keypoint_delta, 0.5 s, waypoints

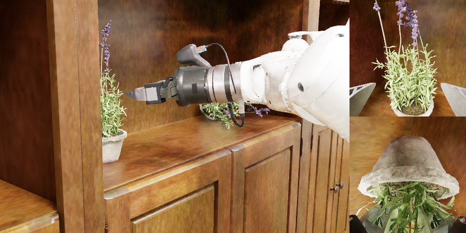R 126 232 1366, -77 58 27, 54 81 -21, 21. L -73 127 903, -94 12 33, 33 -1 94, 85. Camera 284, 0 19 98, 100 0 0

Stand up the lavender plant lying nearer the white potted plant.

R501468499514522493489486494 L500500500502500504499500496
